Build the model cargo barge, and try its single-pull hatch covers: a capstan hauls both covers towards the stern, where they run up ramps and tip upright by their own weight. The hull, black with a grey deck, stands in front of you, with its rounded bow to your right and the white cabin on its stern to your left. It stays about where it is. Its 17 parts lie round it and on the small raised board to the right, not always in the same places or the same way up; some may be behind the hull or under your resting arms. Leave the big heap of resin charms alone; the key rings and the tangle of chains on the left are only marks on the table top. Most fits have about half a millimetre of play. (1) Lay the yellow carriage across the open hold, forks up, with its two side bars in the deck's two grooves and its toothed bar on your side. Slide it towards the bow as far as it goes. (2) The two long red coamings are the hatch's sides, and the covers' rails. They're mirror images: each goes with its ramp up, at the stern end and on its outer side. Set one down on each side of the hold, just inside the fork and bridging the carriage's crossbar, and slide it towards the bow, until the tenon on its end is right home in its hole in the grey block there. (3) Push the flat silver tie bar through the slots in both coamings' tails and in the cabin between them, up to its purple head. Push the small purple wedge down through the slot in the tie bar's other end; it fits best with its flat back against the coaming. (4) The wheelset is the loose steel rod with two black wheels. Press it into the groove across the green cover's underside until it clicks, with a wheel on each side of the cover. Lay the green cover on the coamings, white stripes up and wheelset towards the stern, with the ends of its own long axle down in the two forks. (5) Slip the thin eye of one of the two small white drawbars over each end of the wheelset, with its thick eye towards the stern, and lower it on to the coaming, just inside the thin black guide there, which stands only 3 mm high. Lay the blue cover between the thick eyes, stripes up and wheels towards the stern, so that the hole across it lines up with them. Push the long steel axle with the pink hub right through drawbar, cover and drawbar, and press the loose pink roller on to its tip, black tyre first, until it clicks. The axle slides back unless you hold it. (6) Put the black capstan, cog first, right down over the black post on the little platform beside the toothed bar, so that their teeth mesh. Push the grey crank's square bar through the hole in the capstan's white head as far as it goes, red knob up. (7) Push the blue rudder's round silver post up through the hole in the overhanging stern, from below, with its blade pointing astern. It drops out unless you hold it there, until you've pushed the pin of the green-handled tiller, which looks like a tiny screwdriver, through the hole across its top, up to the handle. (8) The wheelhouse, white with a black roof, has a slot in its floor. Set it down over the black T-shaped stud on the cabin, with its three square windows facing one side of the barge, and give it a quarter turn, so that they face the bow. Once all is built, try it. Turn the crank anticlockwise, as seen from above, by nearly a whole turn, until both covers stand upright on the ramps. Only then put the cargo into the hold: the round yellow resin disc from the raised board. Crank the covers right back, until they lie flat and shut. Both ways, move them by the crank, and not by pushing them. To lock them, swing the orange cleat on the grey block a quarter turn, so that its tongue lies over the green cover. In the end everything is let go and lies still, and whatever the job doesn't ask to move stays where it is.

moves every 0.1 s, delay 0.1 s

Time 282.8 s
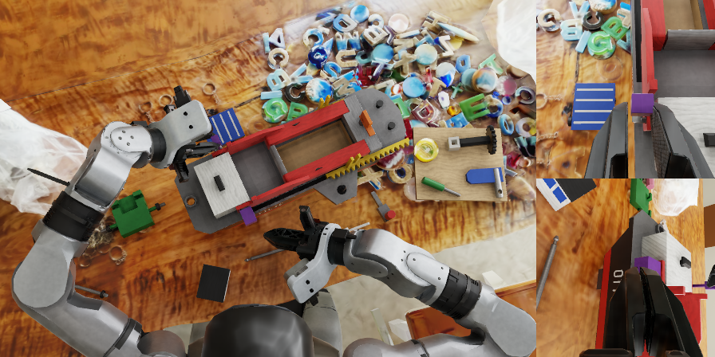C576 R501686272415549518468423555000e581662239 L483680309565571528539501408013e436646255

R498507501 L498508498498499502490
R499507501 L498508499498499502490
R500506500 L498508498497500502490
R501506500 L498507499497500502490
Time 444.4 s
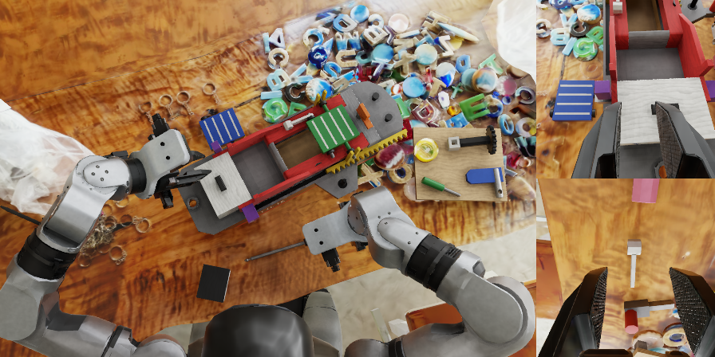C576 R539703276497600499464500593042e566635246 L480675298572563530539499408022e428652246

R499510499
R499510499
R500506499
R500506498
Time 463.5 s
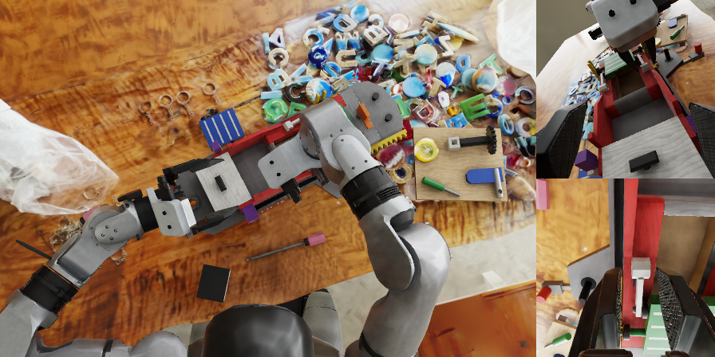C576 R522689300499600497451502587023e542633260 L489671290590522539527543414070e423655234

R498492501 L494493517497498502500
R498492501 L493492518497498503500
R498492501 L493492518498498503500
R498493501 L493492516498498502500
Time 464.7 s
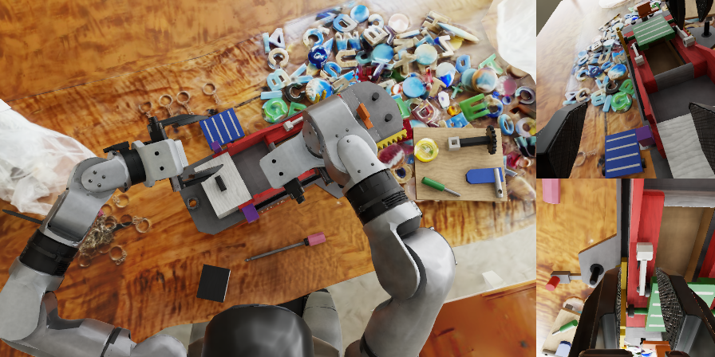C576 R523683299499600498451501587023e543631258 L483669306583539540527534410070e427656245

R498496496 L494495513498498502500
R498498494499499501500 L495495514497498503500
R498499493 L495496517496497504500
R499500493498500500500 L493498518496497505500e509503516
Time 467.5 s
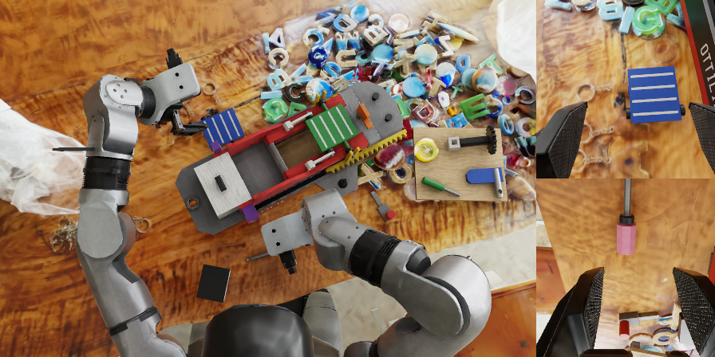C576 R525698274505600500468501595047e549625249 L475689327558577525534505406070e450658269

R500504497 L500505500
R500505498 L502507499498500502500
R499505497 L502506499
R499504497 L502505500499500503500
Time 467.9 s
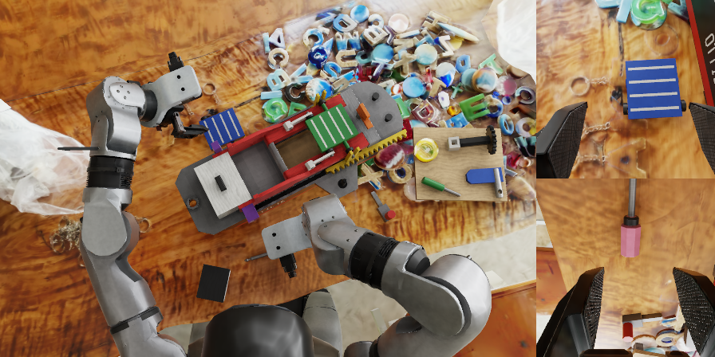C576 R525700274505600501469501595047e549626250 L475692326557579522534502406070e451659270

R499504497 L502504500
R500504498 L502504500499499502500
R500504498 L503503500
R500503498 L502502500
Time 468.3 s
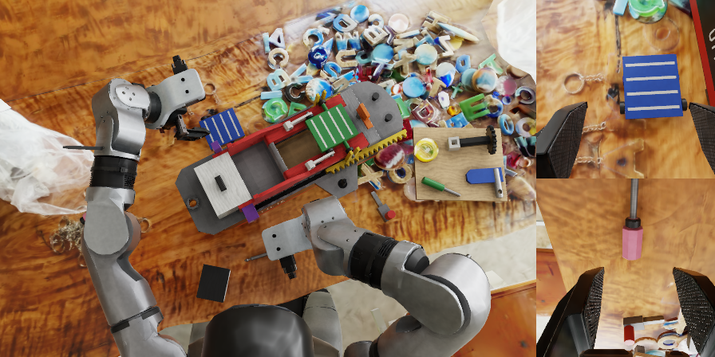C576 R525700273504600501469501595047e549626250 L475695326556580522536501407070e451660270

R499503498 L503502500500501502500
R499503498 L503501500
R500503498
R500503498 L501499501
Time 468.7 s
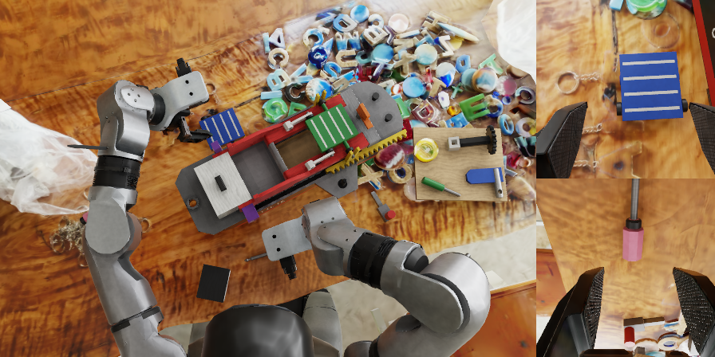C576 R525701273504600501469501595047e549626250 L476696326555581520535500406070e451660270

R499502498 L502500501
R499502498 L503501501
R499502498 L503500501
R499502499 L503499500500500501500
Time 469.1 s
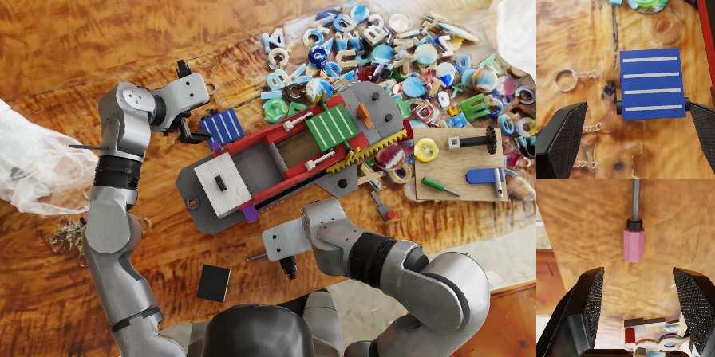C576 R525701273504600501469501595047e549626250 L476698326554582520535500406070e451661270

R499502499 L503499500
R500502499 L503499501
R499502499 L504499501
R499502499 L503498501
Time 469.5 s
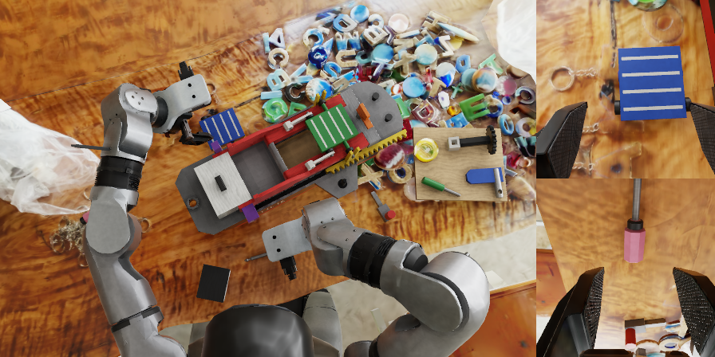C576 R525701273505600501469501595047e549626250 L476699325553582520535500406070e451661270

R499502499 L503497501
R499501499 L503496501
L503495501
L503495501
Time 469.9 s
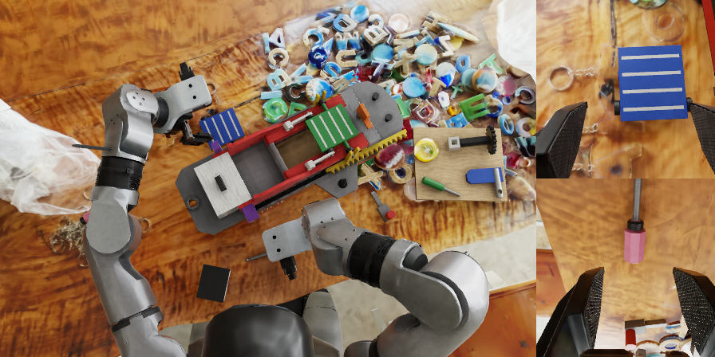C576 R525702273504600500468501595047e549626251 L476700325553582520535500406070e451661270

L503495501
L503495501
L503495501
L503495501
L503495501
L502496501
L502496501
L501498500
L501498500
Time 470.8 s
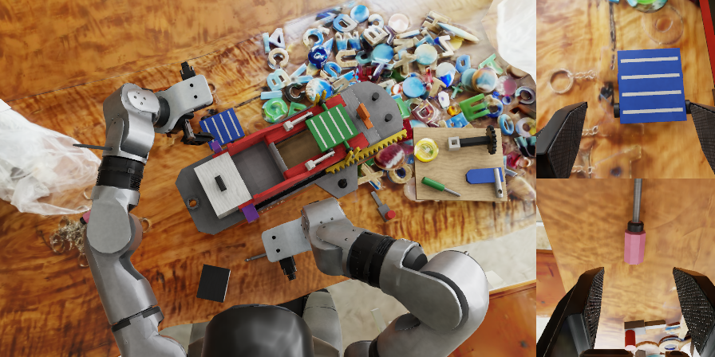C576 R525702273504600500468501595047e549626251 L477699325554582520535500406070e451661270

L500498501
L499498501
L499498501
L500498501
L500498501
L500498501
L500498501
L500498501
L501501500
L502503500
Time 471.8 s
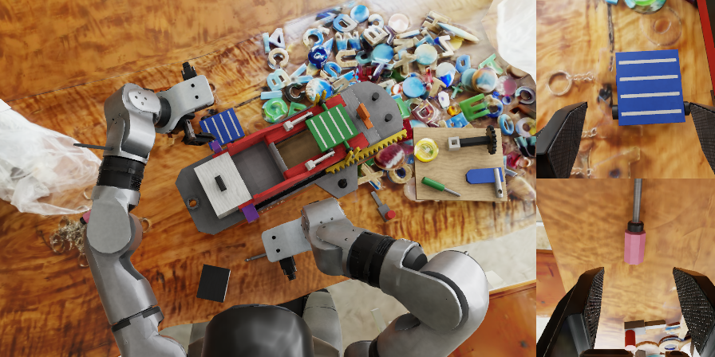C576 R525702273504600500468501595047e549626251 L477699325554582520535500406070e451662270

L505509499
L507513498
L506510498
L505508499
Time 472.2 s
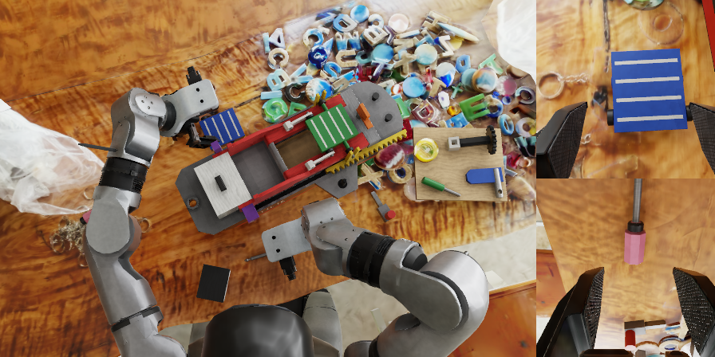C576 R525702273504600500468501595047e549626251 L479703325553582520534500406070e451663270

L504507499
L504508499
L503505499
L503504500
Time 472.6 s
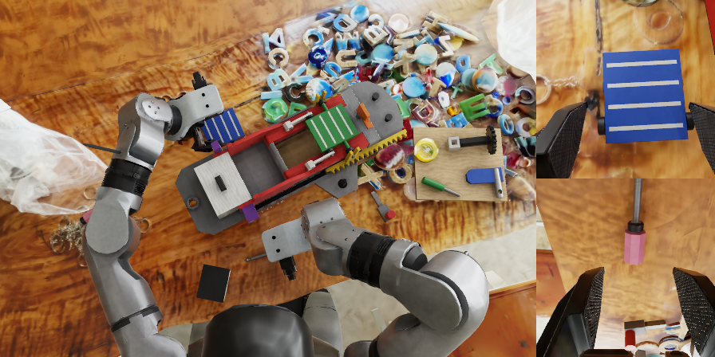C576 R525702273504600500468501595047e549626251 L480706324553582520535501406070e450664270

L503504500
L502505501
L503503501
L503502501
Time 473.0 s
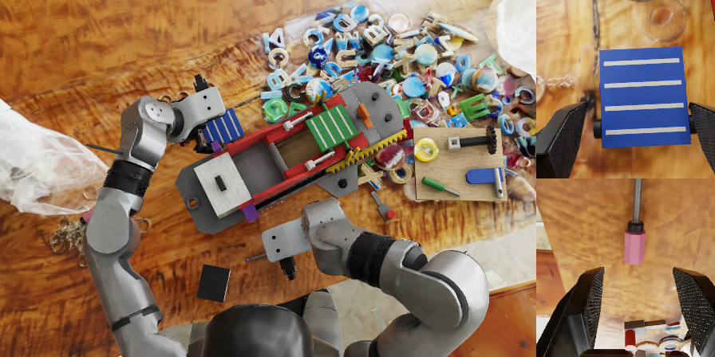C576 R525702273504600500468501595047e549626251 L481708324553583520535500406070e450665270

L502502501
L501502501
hold
hold
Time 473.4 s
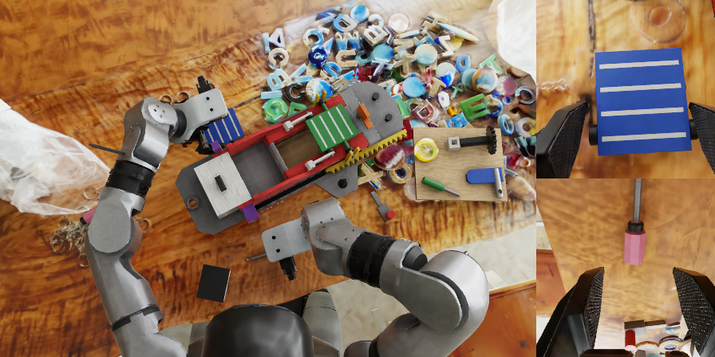C576 R525702273504600500468501595047e549626251 L481709324553582520534500406070e450665270

L501499501
L501499501
hold
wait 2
L500499501500499500460
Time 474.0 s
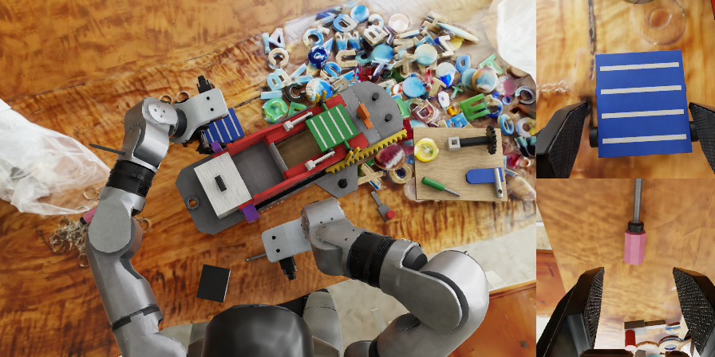C576 R525702273504600500468501595047e549626251 L481708324553582520534501406070e450666270

L500500500500500500460
L500500500500500500460
L500500500500500500460
L500500500500500500460
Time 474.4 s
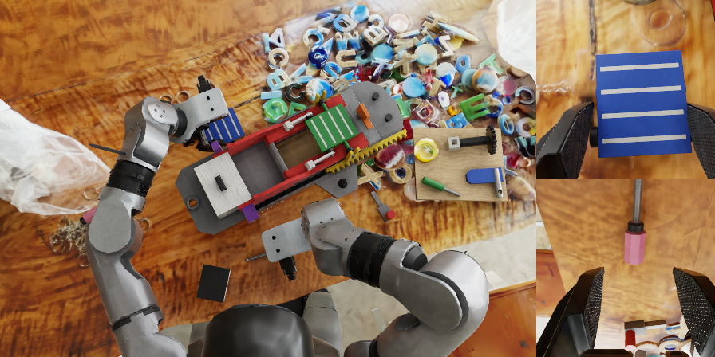C576 R525702273504600500468501595047e549626251 L482708324554582520534501406061e450666270

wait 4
L499496501
L499493502
L498483505
L499475507
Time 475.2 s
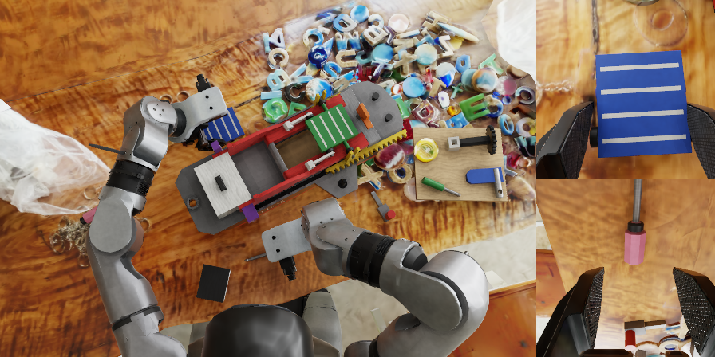C576 R525702273504600500468501595047e549626251 L482707325554582520535500406061e452664270

L503465509502498500490
L507459508503496500490
L516453504503494500490
L525451499503493500490
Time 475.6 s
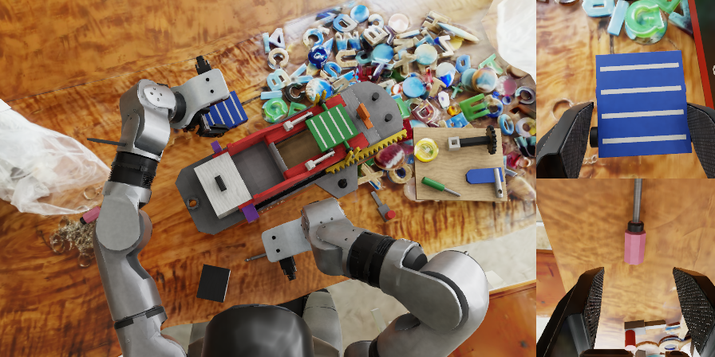C576 R525702273504600500468501595047e549626251 L485692328554580525538503408061e456658271

L534454490502493500490
L541458482501494499490
L539471477498496500490
L535480475497498501490
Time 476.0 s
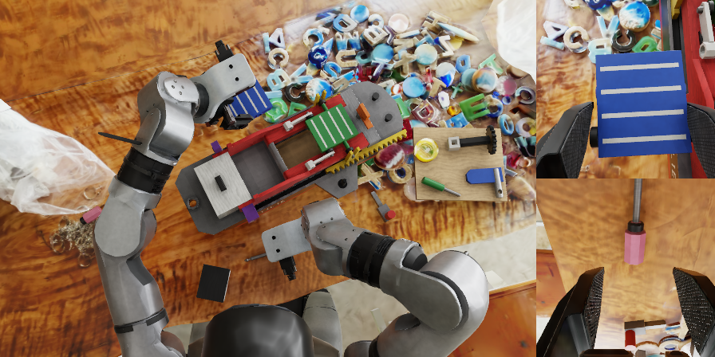C576 R525702273504600500468501595047e549626251 L498677324553579531545505411061e459649270

L531485475497498501490
L528490474498499501490
L525496474497499501490
L520499477
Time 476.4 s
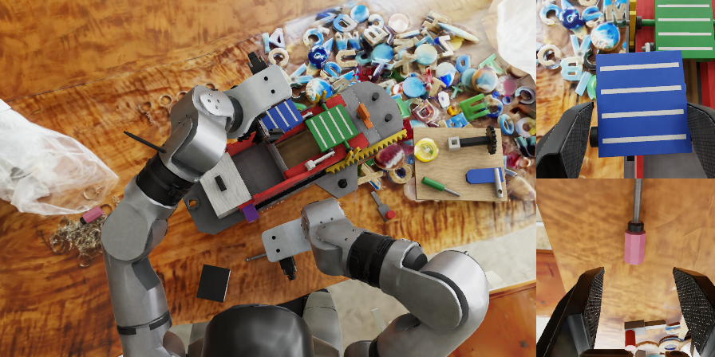C576 R525702273504600500468501595047e549626251 L508674315552581528546502411061e463646269

L516498482499500502490
L512501486
L508506490
L507506492500500500490
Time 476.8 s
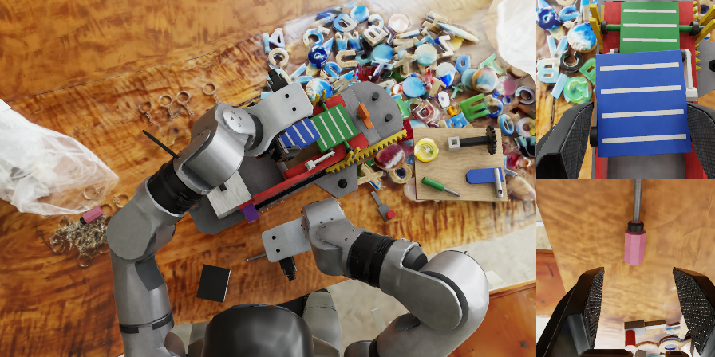C576 R525702273504600500468501595047e549626251 L512675310551582527546501411061e464646269

L505506493
L505504495
L502504497
L501505499
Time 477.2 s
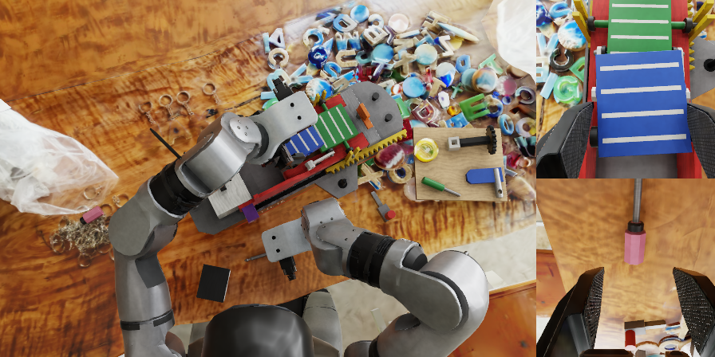C576 R525702273504600500468501595047e549626251 L514677308550582527547500412061e464649270

L500506499
L500505500
L500502500e497495498
L500501501e497493497
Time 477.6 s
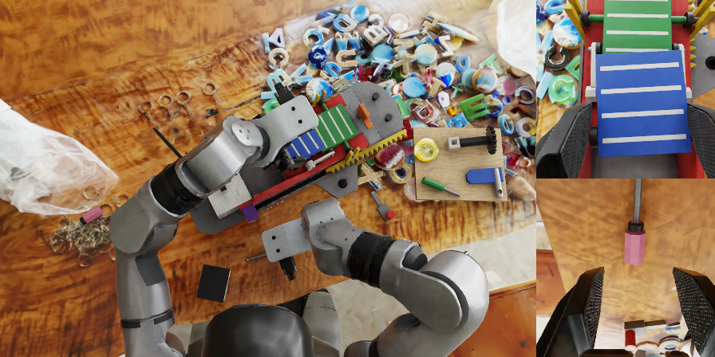C576 R525702273504600500468501595047e549626251 L514679308550582527546500411061e464650271

hold
hold
L498498502
L498497502
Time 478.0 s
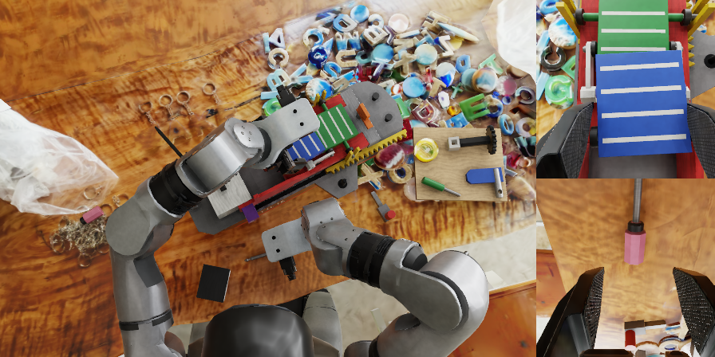C576 R525702273504600500468501595047e549626251 L514680308550582526545500411061e463649270

L499498501
L500498501
L500498501
hold
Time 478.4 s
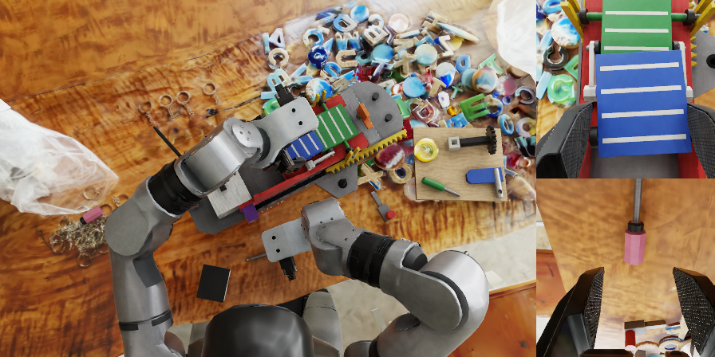C576 R525702273504600500468501595047e549626251 L514679308550582527546501411061e463649270

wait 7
L499502500500501500490
L498504500500503499490
L499506499500504499490
L499509499500504499490
